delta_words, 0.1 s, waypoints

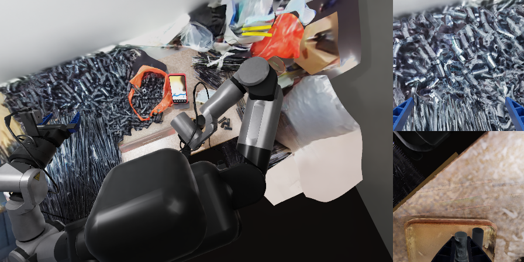R -25 844 97, -1 100 1, -95 -1 31, 12. L -520 643 161, -5 59 81, 100 0 6, 102. Camera 875, -1 99 16, 100 1 0

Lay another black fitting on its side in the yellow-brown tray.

R right 1 down 9 near 1 tipaway 0 close 12
